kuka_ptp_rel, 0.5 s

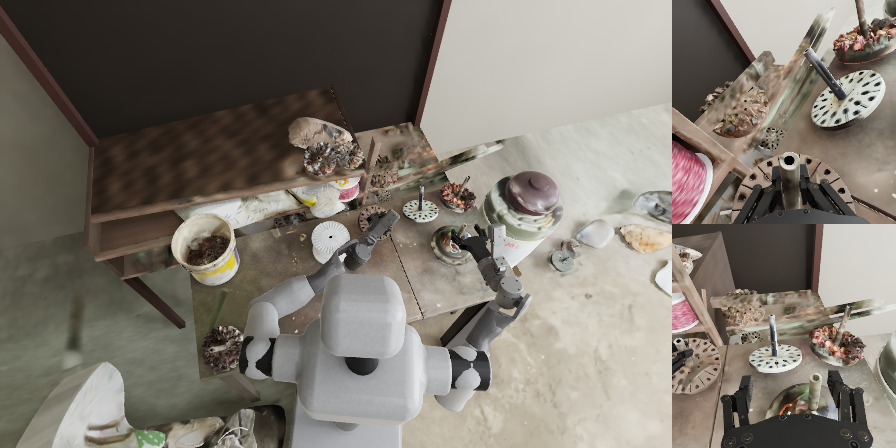R joints -2 8 34 -124 -6 48 56, 466 -329 250, 92 27 -27, 28 -96 -2, 72. L joints -37 12 59 -87 -28 37 25, 577 -82 131, 86 -38 -35, -50 -79 -36, 15. Camera -192 46 1324, 52 3 -85, 7 -100 1

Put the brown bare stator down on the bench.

L: PTP_REL {A1 0.66, A2 -0.91, A3 1.48, A4 3.20, A5 1.22, A6 -2.52, A7 0.53}
L: GRIP(0.0)
